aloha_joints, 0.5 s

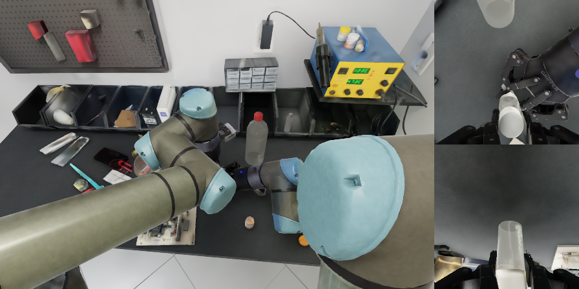R joints 96 -60 130 -184 -42 -64, 471 81 54, 19 77 -61, -98 17 -8, 35. L joints 48 -86 115 -125 -88 189, 463 83 151, 10 -3 -99, -76 -64 -5, 30. Camera 77 -3 761, 63 10 -77, 9 -99 -6
[0.838, -1.504, 2.015, -2.181, -1.528, 3.295, 0.35, 1.682, -1.049, 2.264, -3.213, -0.741, -1.121, 0.40]

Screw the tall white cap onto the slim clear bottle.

[0.837, -1.509, 2.014, -2.173, -1.527, 3.264, 0.00, 1.683, -1.049, 2.265, -3.213, -0.739, -1.122, 0.00]
